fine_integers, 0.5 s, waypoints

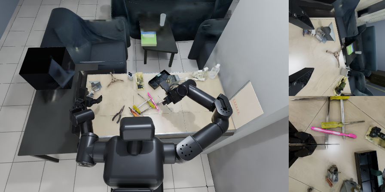R 443 -207 68, 20 15 -97, 60 -80 0, 2. L 484 333 114, 78 -23 -59, -28 -96 0, 103. Camera -140 -28 1260, 47 -1 -88, 2 -100 2
44287,-20705,6807,-28799,-9597,-3712,222,48414,33292,11357,26649,-3850,13577,10300

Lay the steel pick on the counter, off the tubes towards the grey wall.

45202,-25990,5747,-28827,-9515,-3756,0,48414,33292,11357,26649,-3850,13577,10300
